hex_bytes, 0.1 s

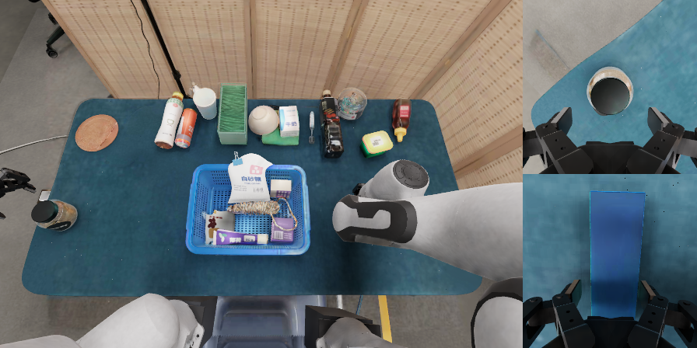R 299 799 198, 0 100 0, 0 0 -100, 65. L -657 664 193, 1 100 0, 62 0 79, 85. Camera 839, 0 92 38, 100 0 0

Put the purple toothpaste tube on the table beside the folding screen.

7FA8037618008008003A9800800800800800800000
